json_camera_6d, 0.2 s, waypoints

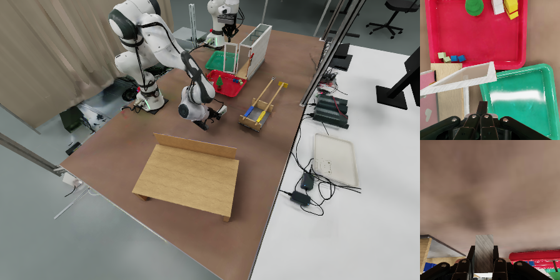R 57 -175 1122, 54 -9 84, -73 -54 42, 25. L 146 -745 1250, 2 59 81, -86 -41 31, 0. Camera 864, -2 -59 -81
{"right": {"position": [0.057, -0.175, 1.122], "rotation": [-0.413, 0.838, 0.358, -0.732, -0.539, 0.417], "gripper": 0.025}, "left": {"position": [0.146, -0.745, 1.250], "rotation": [-0.512, 0.700, -0.498, -0.859, -0.405, 0.313], "gripper": 0.000}}

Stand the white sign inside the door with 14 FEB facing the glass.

{"right": {"position": [0.099, -0.259, 1.153], "rotation": [-0.403, 0.846, 0.348, -0.774, -0.518, 0.364], "gripper": 0.000}, "left": {"position": [0.145, -0.744, 1.255], "rotation": [-0.516, 0.701, -0.492, -0.856, -0.405, 0.320], "gripper": 0.000}}
